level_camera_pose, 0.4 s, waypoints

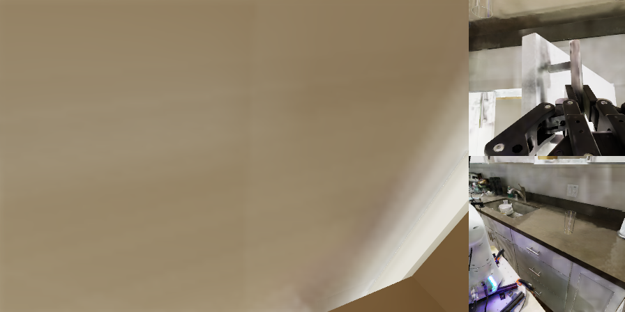R -270 485 1158, 83 54 9, -10 -1 99, 13. Camera 997, 0 58 82, 100 0 0
R432621539583554509490499599013

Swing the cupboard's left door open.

R430621542581557510487501599032
